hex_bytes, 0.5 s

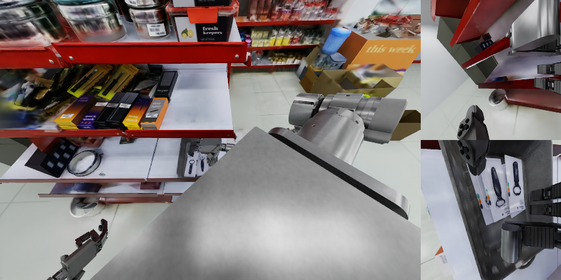R -50 722 394, -11 99 -11, 70 0 -71, 107, tips -59 -36 150, -93 -156 147, -70 -177 144, -6 -90 64. L -655 828 -15, -92 28 28, 35 21 91, 129, tips -62 47 147, -94 191 126, -74 219 119, -11 105 32. Base. Head -45 55. Camera 797, -1 81 58, 100 2 0

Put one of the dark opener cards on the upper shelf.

90570B8477588557F71C8800800800800800800800800800800800800800800800800800800000800800800800800800800800800800800800800800800800800
